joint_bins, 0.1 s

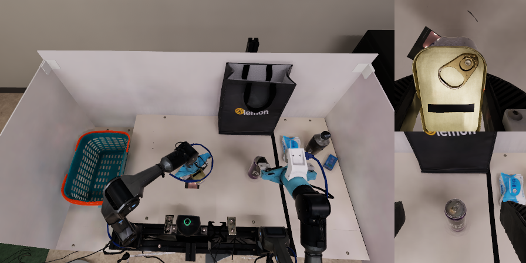R joints 0 42 -67 1 70 0, 210 -277 487, 77 4 -63, 4 -100 -1, 92. L joints -48 101 -79 0 65 -82, 252 18 254, 9 -11 -99, 56 -82 14, 52. Camera -114 -15 1198, 52 3 -85, 3 -100 -1

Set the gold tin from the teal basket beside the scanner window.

128 128 128 128 128 128 255 124 145 115 129 129 120 30
